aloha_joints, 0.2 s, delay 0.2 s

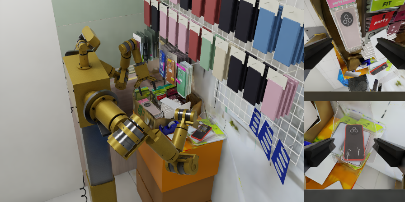R joints -59 72 64 -101 20 76 14, 578 -98 112, 60 38 -70, 53 -85 -1, 82. L joints 37 86 -63 -117 -41 143 -155, 398 291 177, 22 -16 -96, 97 -7 23, 90. Camera -265 -1390 1348, 31 76 -56, 93 -38 0
[0.640, 1.496, -1.106, -2.040, -0.722, 2.492, -2.708, 0.99, -1.032, 1.253, 1.114, -1.760, 0.354, 1.329, 0.245, 0.91]

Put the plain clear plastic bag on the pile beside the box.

[0.640, 1.496, -1.106, -2.040, -0.722, 2.492, -2.708, 1.00, -1.070, 1.249, 1.103, -1.718, 0.342, 1.255, 0.233, 0.83]
